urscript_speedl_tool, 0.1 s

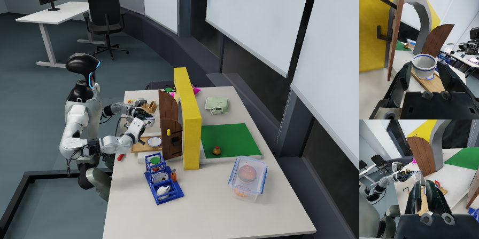R -169 707 960, 36 16 92, 84 38 -39, 8. L -163 780 1139, 77 -7 -64, -62 -36 -70, 50. Camera 909, 0 57 82, 100 0 0

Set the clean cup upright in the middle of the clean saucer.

speedl(in_tool([0.000, 0.000, 0.000, 0.00, 0.00, 0.00]), a=5) # right
rq_move(255) # right
speedl(in_tool([-0.024, 0.077, 0.119, -0.12, -0.30, 0.45]), a=5) # left
rq_move(229) # left
